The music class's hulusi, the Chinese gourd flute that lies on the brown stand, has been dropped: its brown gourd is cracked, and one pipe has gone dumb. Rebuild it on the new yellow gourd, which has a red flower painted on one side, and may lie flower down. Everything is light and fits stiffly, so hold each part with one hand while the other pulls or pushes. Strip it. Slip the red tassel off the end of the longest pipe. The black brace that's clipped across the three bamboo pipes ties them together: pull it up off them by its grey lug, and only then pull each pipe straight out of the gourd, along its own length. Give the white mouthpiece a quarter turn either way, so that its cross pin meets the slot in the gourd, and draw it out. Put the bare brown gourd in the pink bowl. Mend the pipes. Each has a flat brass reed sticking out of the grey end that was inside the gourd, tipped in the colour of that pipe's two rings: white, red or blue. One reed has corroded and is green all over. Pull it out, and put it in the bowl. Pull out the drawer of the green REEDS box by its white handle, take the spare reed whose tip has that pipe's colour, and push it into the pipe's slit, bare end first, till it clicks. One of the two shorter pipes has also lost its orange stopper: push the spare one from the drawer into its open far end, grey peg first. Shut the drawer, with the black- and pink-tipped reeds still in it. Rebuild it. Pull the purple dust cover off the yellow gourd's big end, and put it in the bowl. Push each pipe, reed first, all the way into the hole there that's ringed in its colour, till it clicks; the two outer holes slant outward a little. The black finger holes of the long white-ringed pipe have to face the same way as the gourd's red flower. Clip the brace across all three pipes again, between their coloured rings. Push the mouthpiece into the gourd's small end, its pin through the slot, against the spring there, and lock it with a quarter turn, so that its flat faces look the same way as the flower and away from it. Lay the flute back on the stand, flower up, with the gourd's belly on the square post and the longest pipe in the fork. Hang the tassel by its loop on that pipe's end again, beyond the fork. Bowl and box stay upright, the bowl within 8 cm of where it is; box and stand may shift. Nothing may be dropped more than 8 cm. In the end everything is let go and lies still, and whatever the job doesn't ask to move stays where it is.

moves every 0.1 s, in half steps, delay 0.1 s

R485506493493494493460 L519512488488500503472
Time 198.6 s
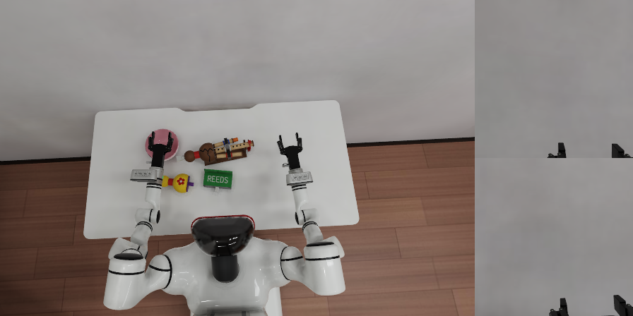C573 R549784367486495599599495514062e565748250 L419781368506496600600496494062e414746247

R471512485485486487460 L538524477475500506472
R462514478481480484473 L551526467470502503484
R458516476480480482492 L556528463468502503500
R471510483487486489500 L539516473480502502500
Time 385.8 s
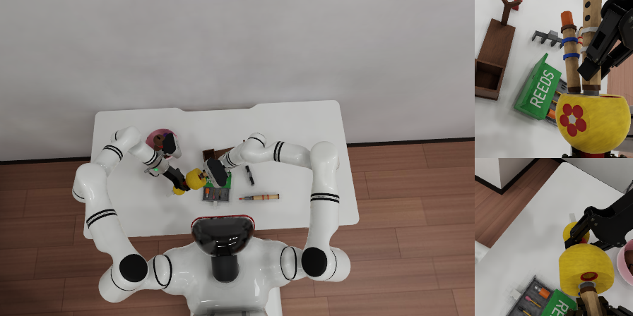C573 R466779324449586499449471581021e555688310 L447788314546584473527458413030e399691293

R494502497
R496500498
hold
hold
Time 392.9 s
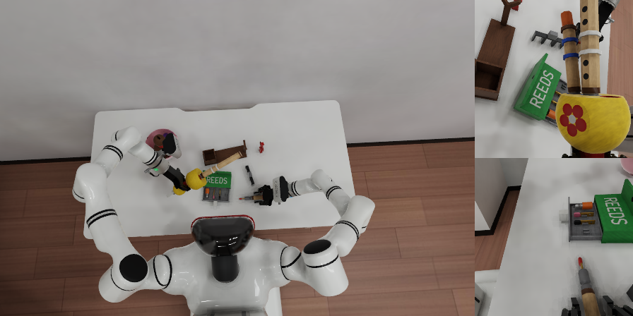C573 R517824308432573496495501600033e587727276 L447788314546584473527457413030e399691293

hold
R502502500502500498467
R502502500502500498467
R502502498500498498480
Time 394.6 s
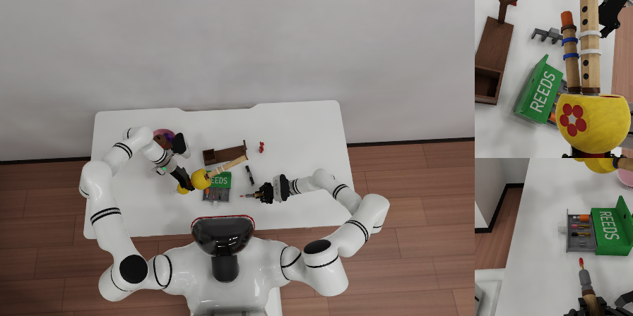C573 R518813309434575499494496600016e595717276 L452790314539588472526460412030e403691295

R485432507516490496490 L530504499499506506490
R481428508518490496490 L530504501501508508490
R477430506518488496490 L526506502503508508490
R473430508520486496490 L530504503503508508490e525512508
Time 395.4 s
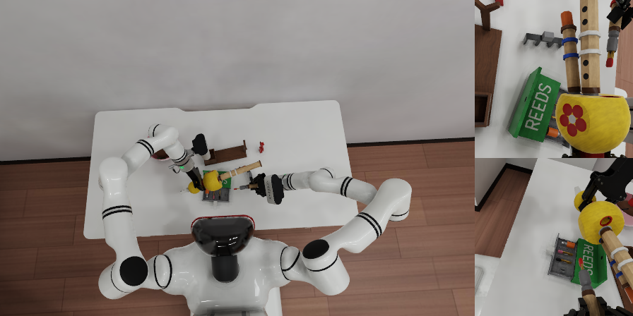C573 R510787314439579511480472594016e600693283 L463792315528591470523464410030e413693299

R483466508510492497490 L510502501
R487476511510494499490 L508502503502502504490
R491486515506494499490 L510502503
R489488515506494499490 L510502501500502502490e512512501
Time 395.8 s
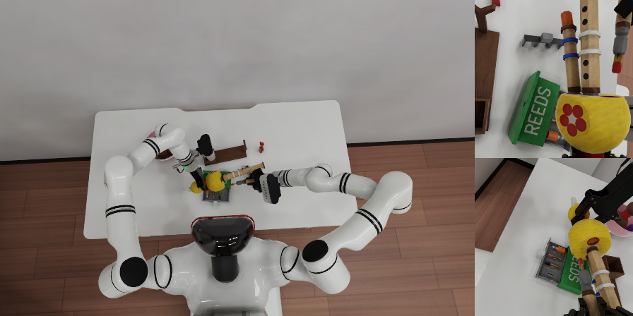C573 R507781318440579515475464590016e598686286 L465792315525592470522465409030e417693300

R489488513 L506502503500502502490e508514501
R491490507504498500490 L510500499
R493492507504498500490 L508500501500502502490
R493492507504496500490 L506498501
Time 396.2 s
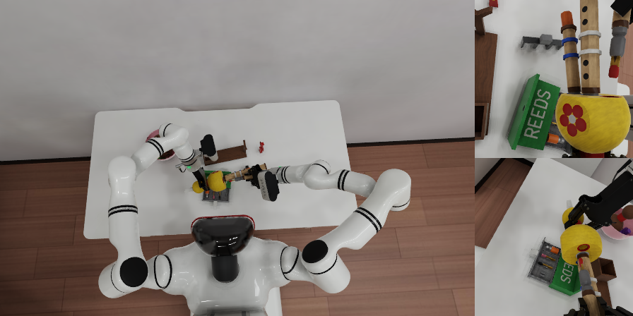C573 R506779321440578517473461588016e597685288 L466793315523593470521465409030e419695300

R493492509 L506500501
R493494505 L504500500
R494496499
R496498496
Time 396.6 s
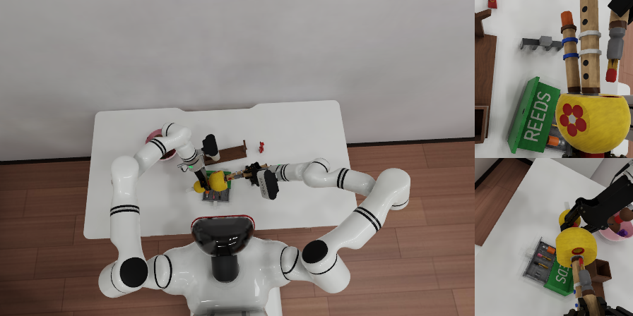C573 R505778323440578517472459587016e596685288 L467793315523593470521466408030e420695301

R496498496
R496498496
R498498496
R498498496
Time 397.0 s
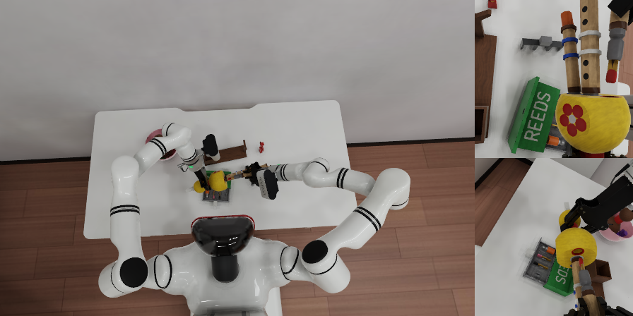C573 R505778323440578517472459587016e596685289 L467793315522593470521466408030e420695301

hold
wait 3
R488504499500498498490
R478506496
R476506496
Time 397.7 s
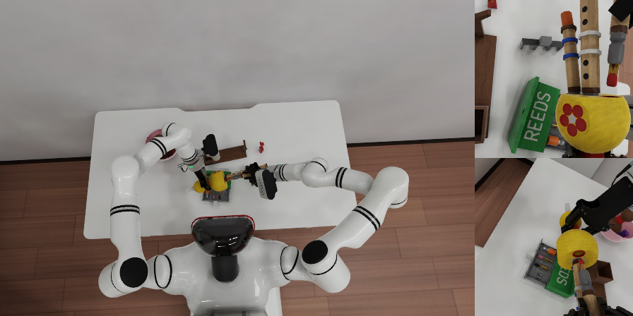C573 R503778322440579517472460587016e595685290 L467793315522593470521466408030e420695301

R486504495
R488502497
R486504497
R484504497e496516504
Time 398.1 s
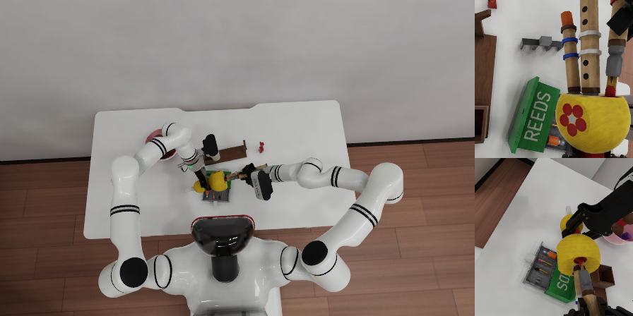C573 R500779322440579517471460587016e592685292 L467793315522593470521466408030e420695301

R484504495e498518504
R484504497
R490502497
R496500498
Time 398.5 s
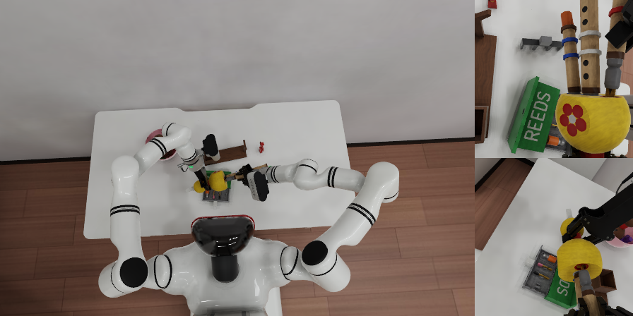C573 R497779321440578516471460587016e591687293 L467793315522593470521466408030e420695301

hold
hold
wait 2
R498504500
R496504498
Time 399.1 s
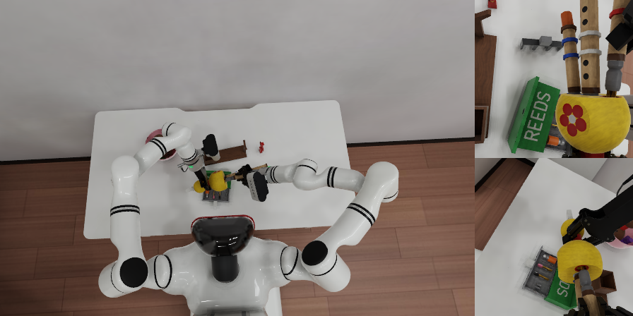C573 R497779321440578516471459587016e591688293 L467793315522593470521466408030e420695301

R492504497
R486504497
R490502497
R490502495
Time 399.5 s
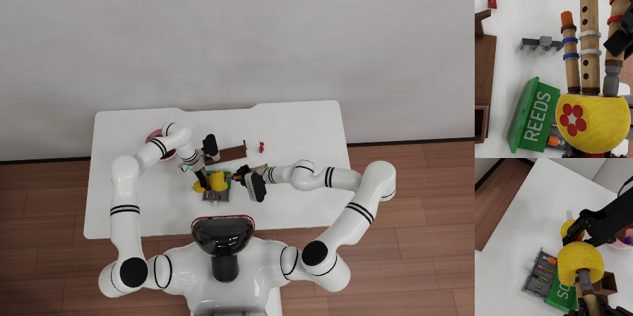C573 R495780321440578517471459587016e590689294 L467793315522593470521466408030e420695301

R488504497
R490502497
hold
hold
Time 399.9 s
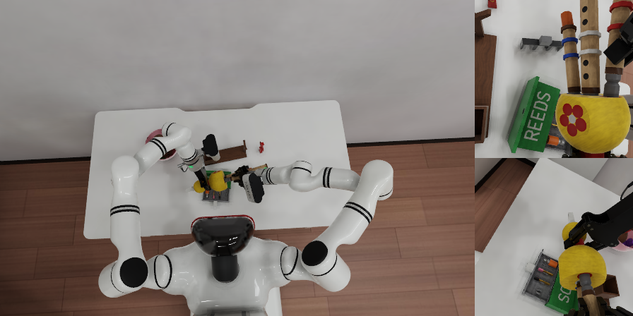C573 R494781320440579516471460587016e589690295 L467793315522593470521466408030e420695301

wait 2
R490502499
R482504496
R486502495
R488502495
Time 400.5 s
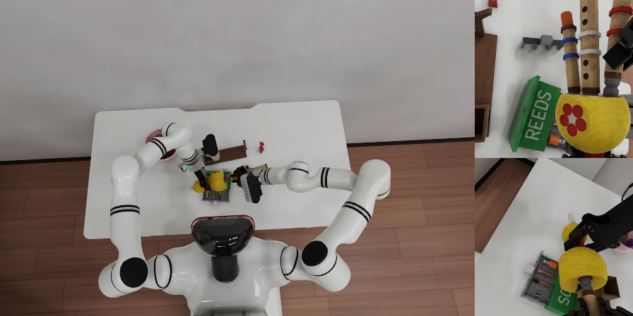C573 R492781320440579517471460587016e588691296 L467793315522593470521466408030e420695301

R486502497
R486502495
R486502497
R484504497
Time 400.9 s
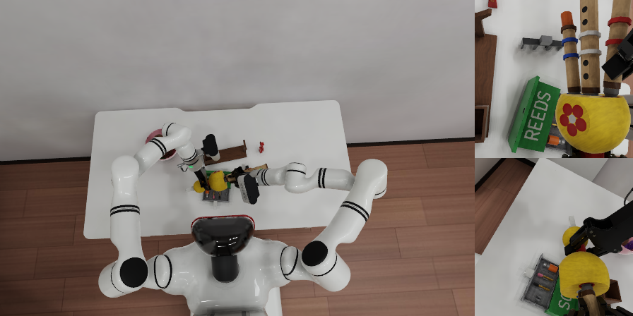C573 R490782319440579516471460587016e587693297 L467793315522593470521466408030e420695301

R484504497
R492502497
R496500498
L504498498
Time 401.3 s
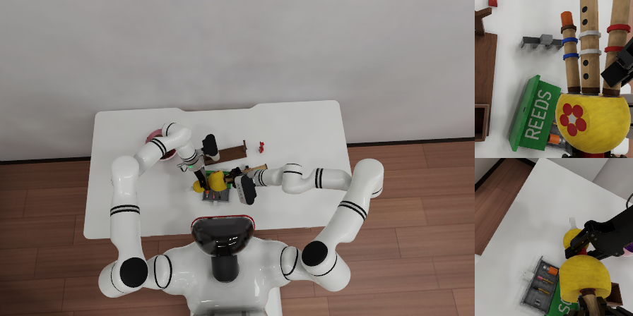C573 R488782319441579517471459587016e585695297 L467793315522593470521466408030e420695301

hold
hold
R496500498
R496500498
R496498498
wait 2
R496498498
R496498498
R496498498
R496498498500498502515
R496498498500498502515
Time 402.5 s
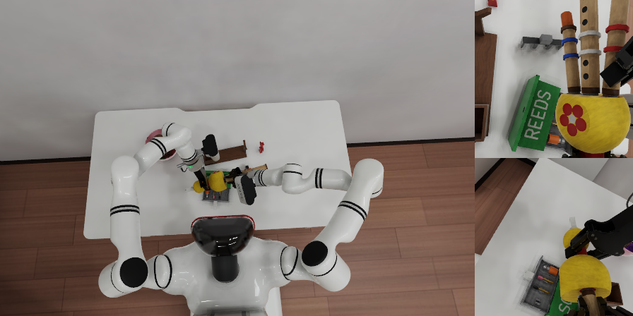C573 R488782319441579516470459586017e585695297 L467793315522593470521466408030e420695301

R496498498500500502512
L484506504501502506490
L488506503
L492504499
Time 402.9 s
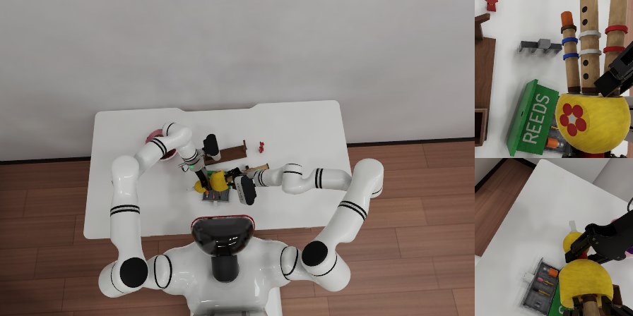C573 R487782319440578516470459586030e585695297 L468792315523593470520465408030e421695301

L494502499
L496502500
hold
R510488499
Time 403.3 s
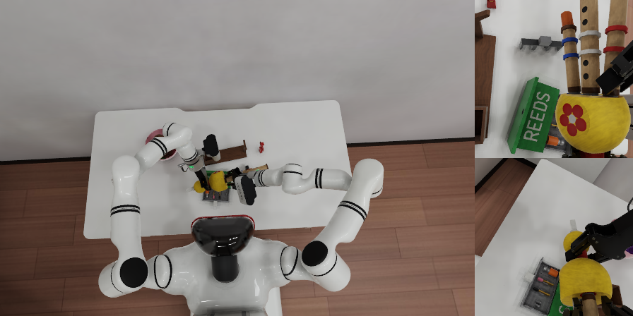C573 R487782318440578516470459586030e586694297 L467792315522593470520466408030e421695301

R520476496
R524468496
R523468494
R511482495505492494500 L487494511500496502490
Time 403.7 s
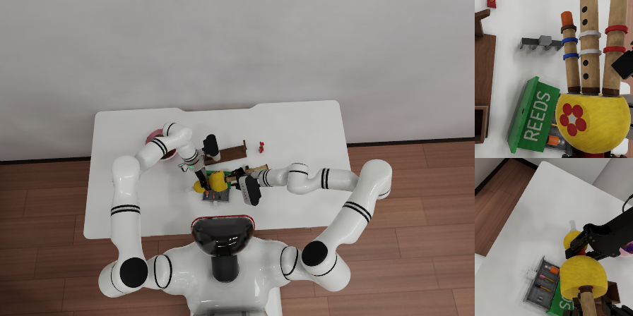C573 R491778317440578516470459586030e588690296 L467793315522593470520466408030e421695301

R500498496509484491500 L476488524500492502490
R486522495513476487500 L471482531502490502490
R478542496515474485500 L471480531502490504490
R470546497515470485500 L465476527500490504490
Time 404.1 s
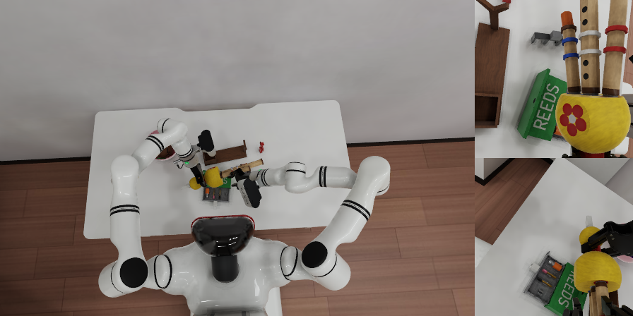C573 R490779317444581515456456578030e585688298 L462790319521593471526466409030e420694301

R470546499513470485500 L458474522500490502490
R470546499511472485493e452538522 L452472518500490502490
R472546497513472485493e452542518 L453472514500492502490
R470544499511472489500 L454472502500494502490
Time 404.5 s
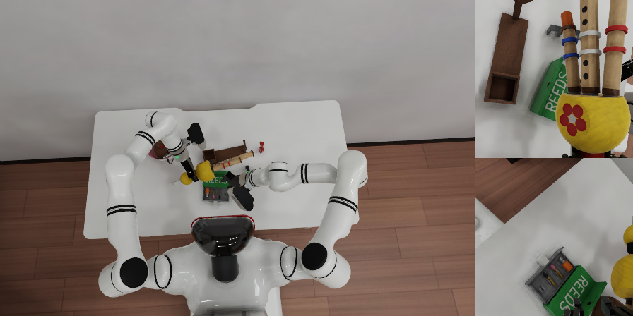C573 R484789316450586511436454561026e574694304 L453785323520594472532467411030e417691300

R470544499511470487500 L452470494
R470546501511472487500 L451470485
R470546497511470487500e445538505 L451472485500498500490
R472546499511472487500e448544501 L453472484
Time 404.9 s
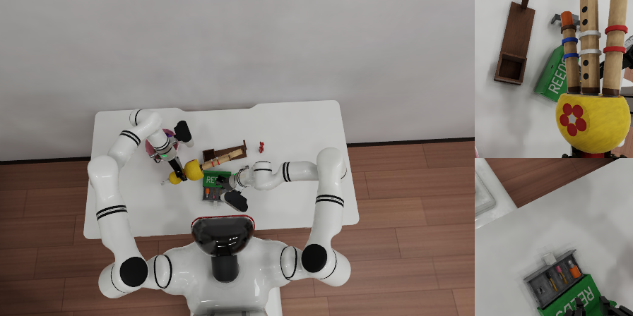C573 R478798316455589508420456540024e562699307 L443780322519594472534467412030e409686298

R470546499509472489500 L456472482
R470544501509470487500 L454472480
R472546501509470487500 L452472479
R474540500507474489500e449536487 L454472480
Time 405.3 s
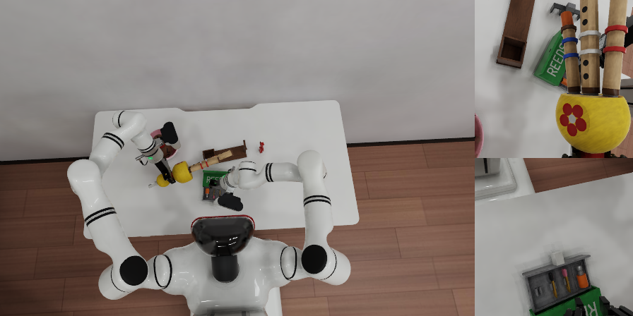C573 R472807315462592506409461517024e550705307 L433774318519594472535467412030e400681294

R480536500507480491500e459538484 L454472480500502498490
R486520499502490496500 L454474482500504496490
R498506500 L451476485500504496490
L451476487500506496490
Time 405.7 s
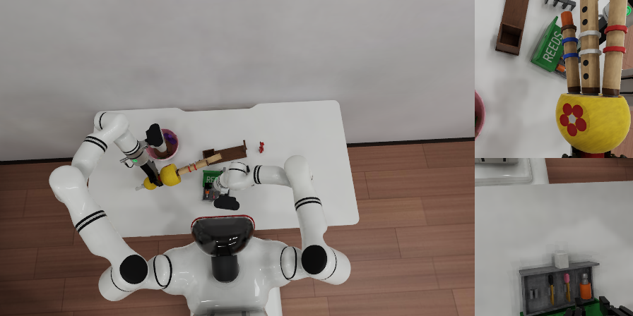C573 R468813315466594504406465504024e543710305 L423769314520594472532466411030e394677289

L453476490502506496490
L470484495
L476488498500502498490
Re504512496 L476490500500504496490
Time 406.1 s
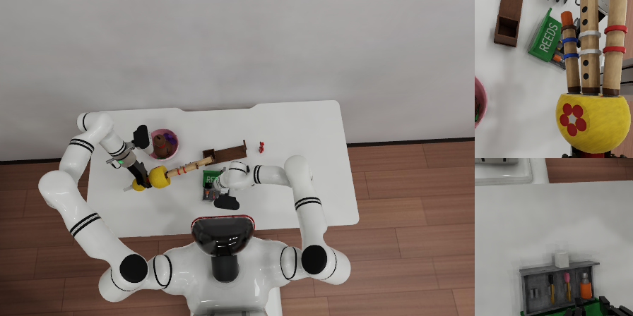C573 R468813315466594504406466504024e543711305 L415765312521594471527467410030e390676286

Re505512494 L474490500500502498490
L484492500
L488494501500502498490
L488494501
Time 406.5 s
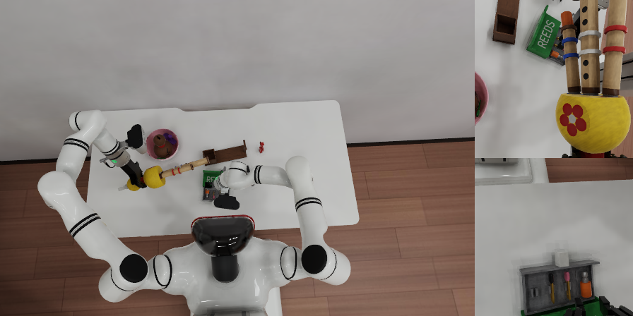C573 R468813315466594504406466505024e544712305 L411764312521593471524466409030e390676285

L488496501500502498490
L486496499
L486494499500502498490
L488494499
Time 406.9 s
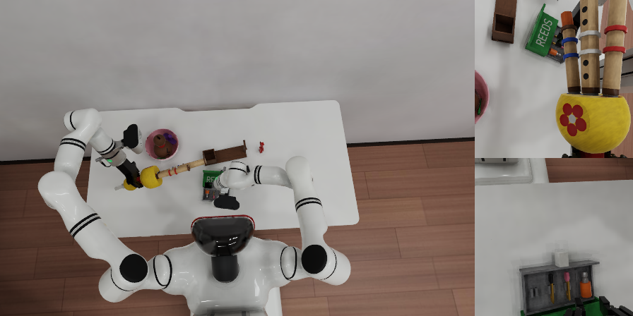C573 R468813315466594504406466505024e544712305 L408763311522593470522466409030e390676285

L494498501
hold
hold
hold
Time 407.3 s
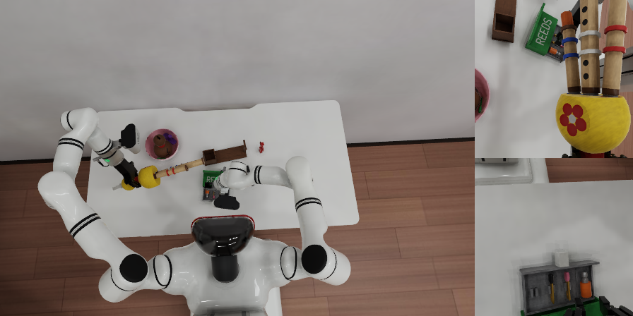C573 R468813315466594504406466504024e543712304 L407762312522593470521466408030e390676285

hold
R492514499
R484526499500498500500
R488518499
R494518499
R492520501
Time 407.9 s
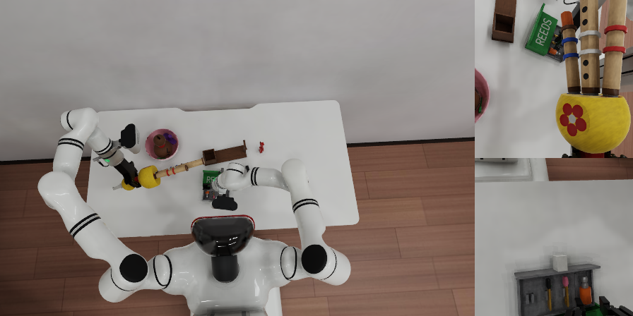C573 R466816315466594504406466503024e541714303 L407762312522593470521466408030e390676285

R492522499498498500500
R496512502
R496510504
R494512501
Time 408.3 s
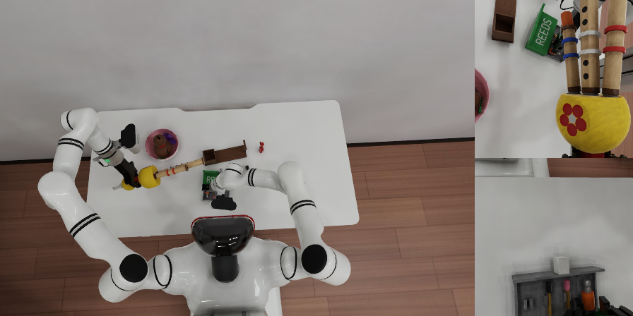C573 R465820315466594503406466502024e538717302 L407762312522593470521466408030e390676285

R494512501
R496512502
R496514502
R496510502
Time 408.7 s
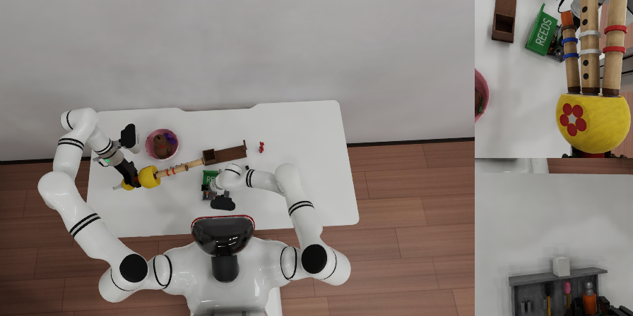C573 R464822315466594503406466502024e537718300 L407762312522593470521466408030e390676285

hold
hold
hold
hold
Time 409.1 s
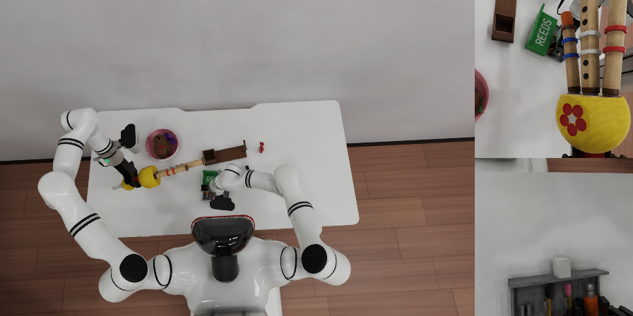C573 R463823315466594503406466502023e536719300 L407762312522593470521466408030e390676285

R500500502502502500477
R500500502502502500477
R500500500500498500485
R502498502500500500485
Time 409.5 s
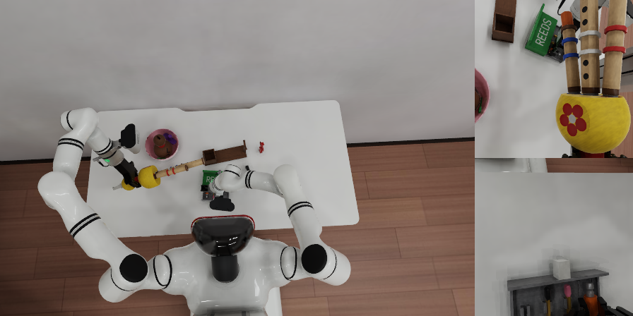C573 R463823315466594503406466502016e536719300 L407762312522593470521466408030e390676285

R502498502500502500485
hold
hold
hold
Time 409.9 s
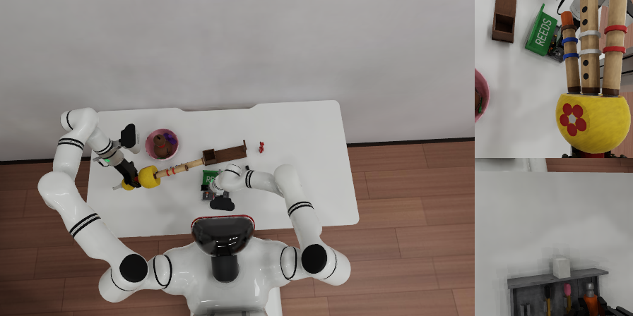C573 R463823315466594503406465503016e536718300 L407762312522593470521466408030e390676285

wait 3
R500478500 L502514502500494500490
R500456500 L501528506500486502490
R504444516504506502490 L509536507500482502490
R511440529506512505490 L516536505498480502490
R512454525506508503490 L514528501498486500490
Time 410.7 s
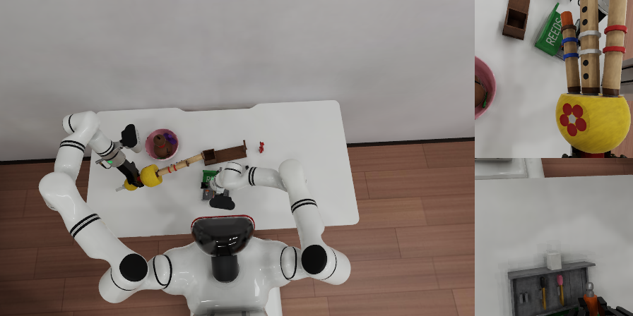C573 R465814317465593506407465506016e540713303 L408768313524593473532466411030e389678285

R513460531506512505490 L516528501500488500490
R518456542507520509490 L522532502498484502490
R522458548509520509490 L524530502498484502490
R520458544509518511490 L528530503498484502490
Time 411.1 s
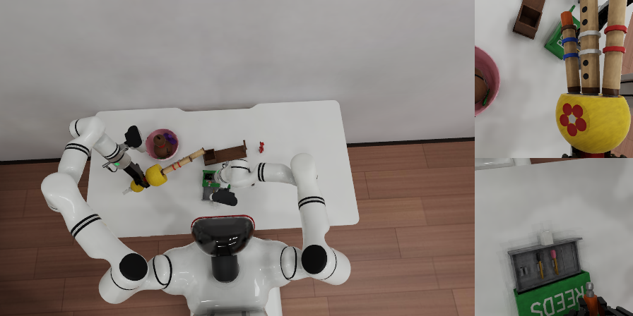C573 R468806325463592515409461516016e547708306 L411773314526593475542466416030e388681285

R520454546509518511490 L530532501498484502490
R520458546507518509490 L532530499498486502490
R520456544507518511490 L536528499496486502490
R524454548509520513490 L542528500496484502490
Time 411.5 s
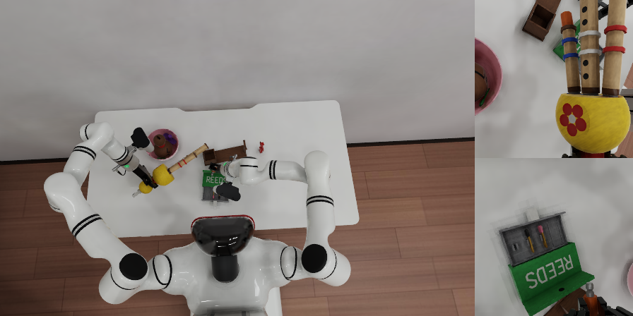C573 R473797334459588526415453525016e556705307 L417779314527593476553465423030e389683285

R522458546507518511490 L544526500498486502490
R520458544507518511490 L548520499498488500490
R522454548509520513490 L552516499498488502490
R524458544507518513490 L550512499498488502490
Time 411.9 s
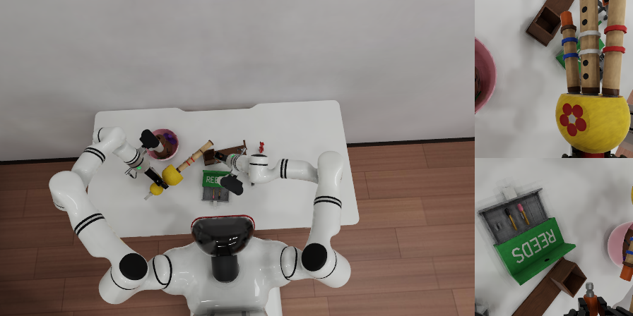C573 R477788344456582537424444534016e564703306 L426784314529593478563464431030e390685286

R522462542505516513490 L546508498498492500490
R518464540507516513490 L540508498498494502490
R513468533505514511490e521512488 L536506499500494502490
R510474525503510508490 L530504499500496500490
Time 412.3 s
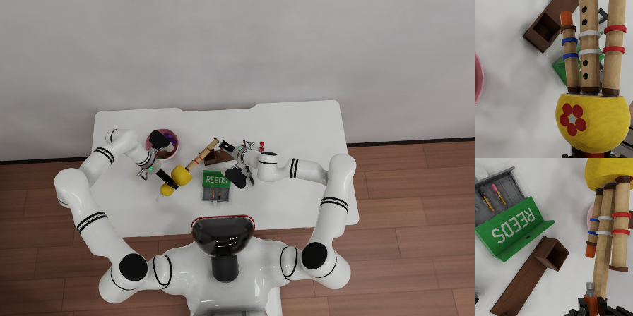C573 R482780353454576546433437540016e570704304 L435786314529593478568464436030e392685288

R508482519503508506490 L520502498
R505488511502504504490 L520502500500498500490
R500490504500504502490 L520502500500496502490
R498490504502504504490 L520502498
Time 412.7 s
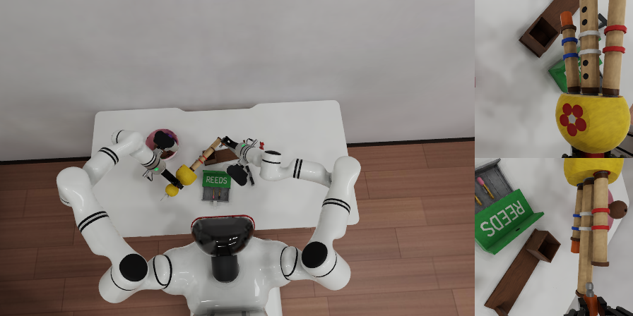C573 R484777356454574549438434542016e572705302 L439786314530593479570464439030e393685289

R496492502 L518502498500498500490e504512502
R496494500500502502490 L516502500e502512502
R496492502500504504490 L518500498498498498490
R496492504 L518500498
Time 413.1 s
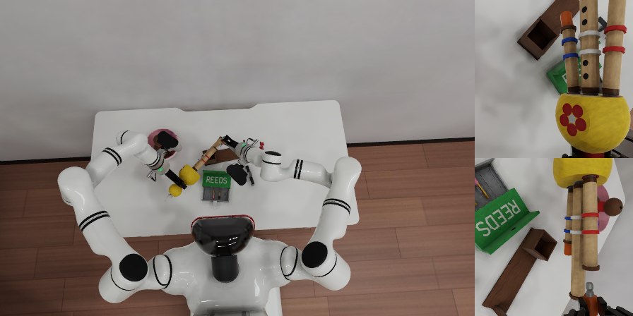C573 R483775357454573551440432542016e573705302 L442787314530593479572464440030e394686290

R498496500 L512500501
L506500501
L504500502
L504498502
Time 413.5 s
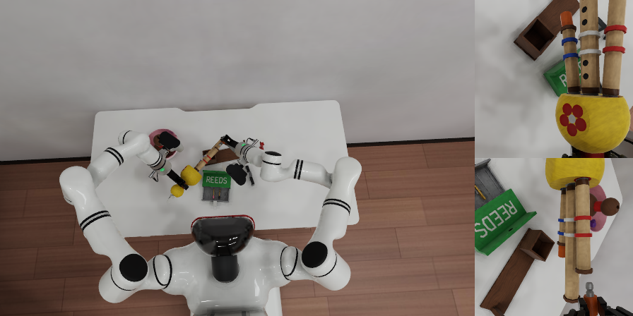C573 R483775357454572551440432542016e573705302 L444787314530593479572463441030e394687290

L504498502
L504500500
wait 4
R498506498498500502490
R496510496496500504490
R494514495495500506490
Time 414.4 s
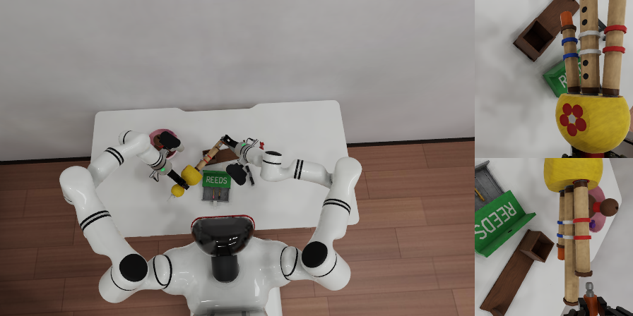C573 R483775357453572550441432543016e573706302 L444787314530593479572463441030e394687290

R495514493495498506490
R498512496
R500506500
hold
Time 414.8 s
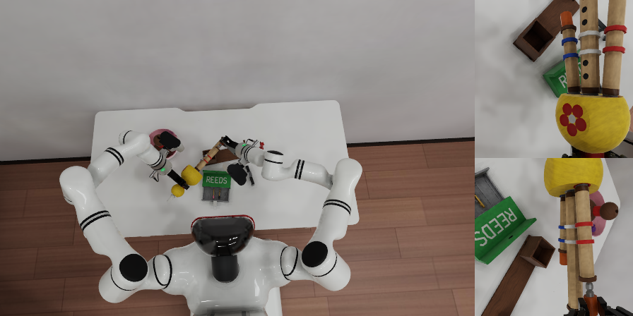C573 R482777356450572548443431545016e573707301 L444787314530593479572463441030e394687290

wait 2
R500502496
R501502494
R497502490
R493502489
R489502487
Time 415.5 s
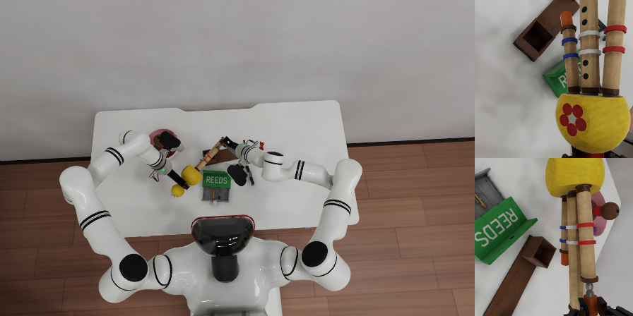C573 R482777355451572548443431545016e573707301 L444787314530593479572463441030e394687290

R491502489
R489500487
R489500487
R487500487498498502490
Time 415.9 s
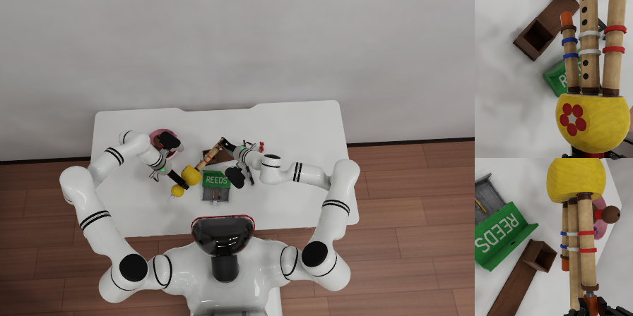C573 R480778353451572549443431545016e572708301 L444787314530593479572463441030e394687290

R485500487
R489500491
R493498493
R496498498
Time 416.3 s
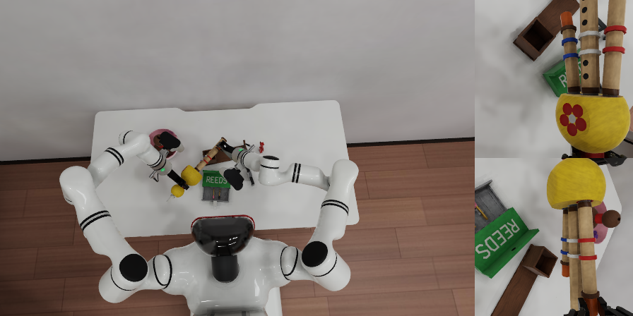C573 R479778352450573548443431545016e572709301 L444787314530593479572463441030e394687290

R496498498
R496498498
R496498498
R496498498
R496498498
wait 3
R498500498500500502514
R498500498500500502511
R500502500500500500508
R504502502
